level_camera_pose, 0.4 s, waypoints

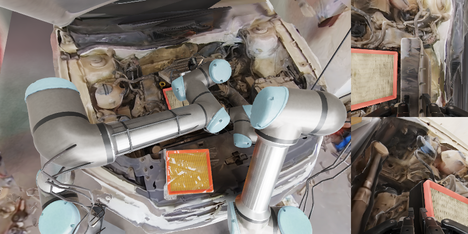R 113 945 599, -81 55 19, -25 -63 73, 13. L 83 692 693, -24 71 66, -23 -70 67, 23. Camera 983, 2 84 55, 100 -2 0
R528736400419555519475437573013 L521673423476571566477430567023

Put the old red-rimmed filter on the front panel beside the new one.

R528737401419555519475437573013 L521673423476571566477430567000
